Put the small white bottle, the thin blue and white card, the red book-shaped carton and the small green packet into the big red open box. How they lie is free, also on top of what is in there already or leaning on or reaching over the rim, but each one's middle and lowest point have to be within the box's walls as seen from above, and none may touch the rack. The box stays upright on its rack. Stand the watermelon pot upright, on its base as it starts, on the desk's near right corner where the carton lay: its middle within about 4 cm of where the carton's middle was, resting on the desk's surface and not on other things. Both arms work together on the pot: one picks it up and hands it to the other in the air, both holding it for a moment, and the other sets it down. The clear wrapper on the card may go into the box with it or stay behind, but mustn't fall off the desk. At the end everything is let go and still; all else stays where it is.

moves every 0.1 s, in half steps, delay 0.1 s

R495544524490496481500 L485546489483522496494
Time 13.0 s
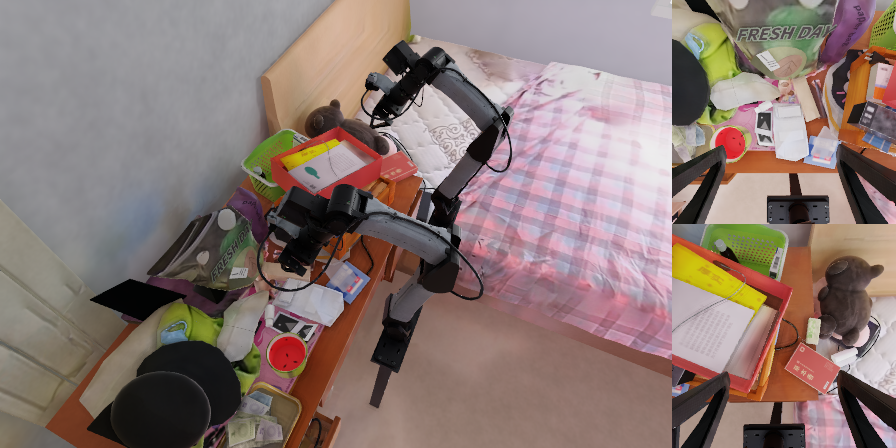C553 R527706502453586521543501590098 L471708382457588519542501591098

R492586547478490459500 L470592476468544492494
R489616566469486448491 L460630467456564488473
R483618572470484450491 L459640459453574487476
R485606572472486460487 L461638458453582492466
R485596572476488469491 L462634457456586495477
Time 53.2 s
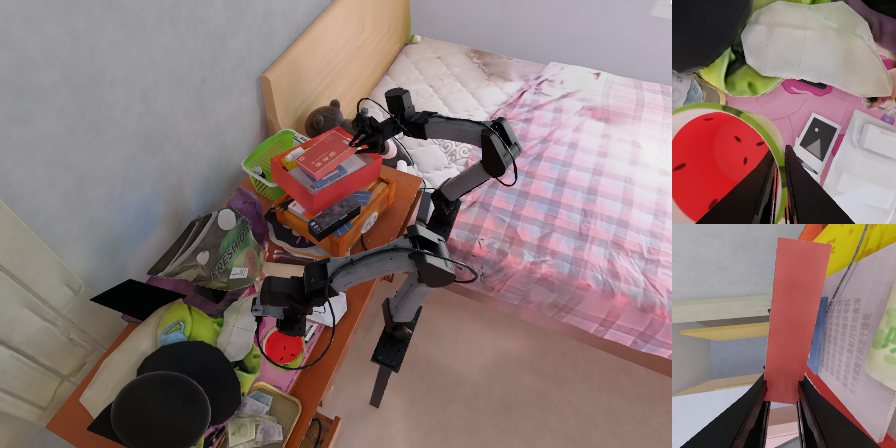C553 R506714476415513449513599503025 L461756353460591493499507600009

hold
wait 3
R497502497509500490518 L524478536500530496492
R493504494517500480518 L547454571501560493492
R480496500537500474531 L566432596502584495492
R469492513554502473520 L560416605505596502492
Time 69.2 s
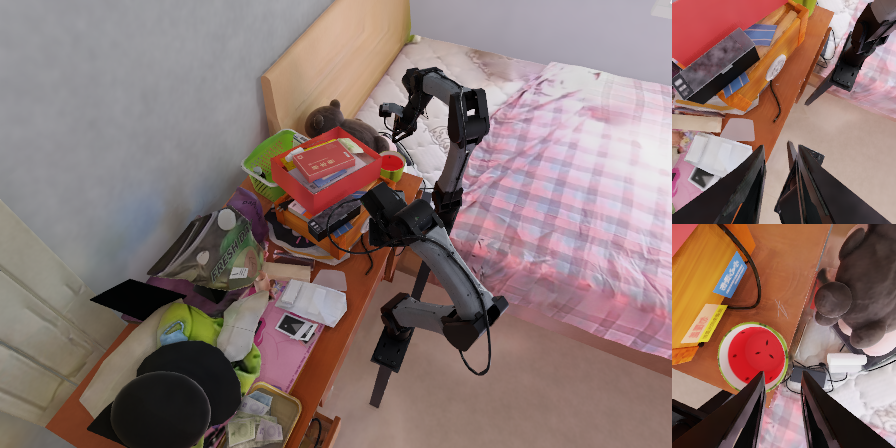C553 R546749526460591493509511599034 L527715401499585553600501500030

R503494501
R501492502
R501494502
R501496502
hold
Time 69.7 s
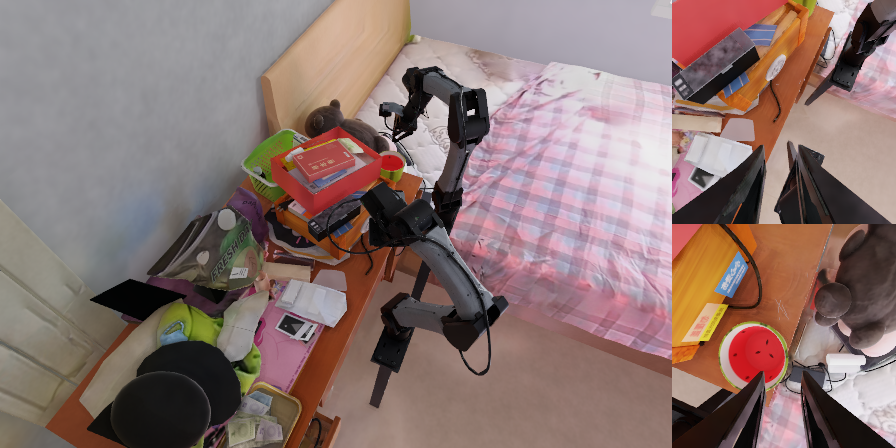C553 R546748526460591493508511599034 L527715401499585553600501500030

hold
hold
hold
hold
hold
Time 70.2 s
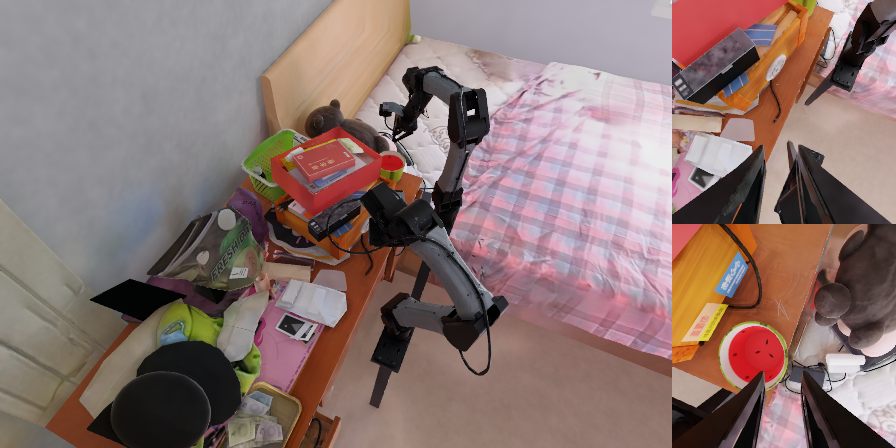C553 R546748526460591493508511599034 L527715401499585553600501500030

hold
hold
hold
hold
hold
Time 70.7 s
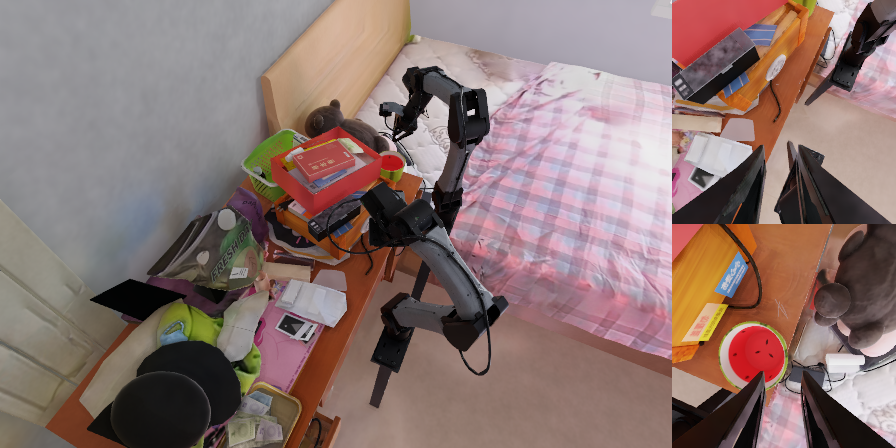C553 R546748526460591493508511599034 L527715401499585553600501500030

hold
hold
hold
hold
hold
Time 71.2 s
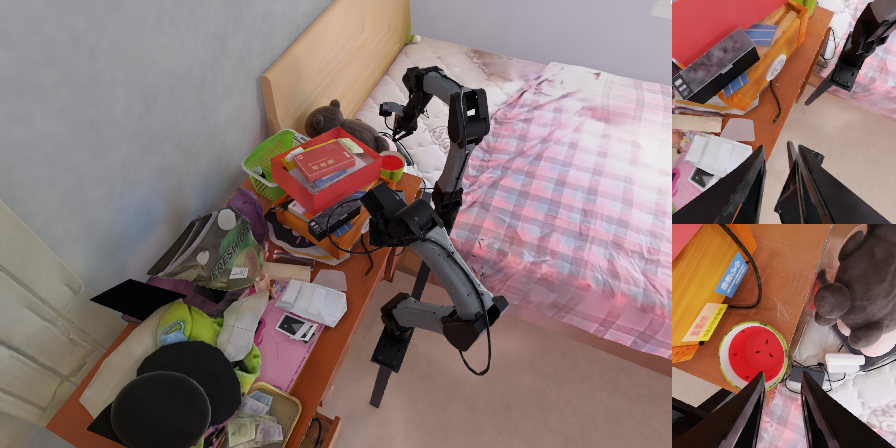C553 R546748526460591493508511599034 L527715401499585553600501500030

done
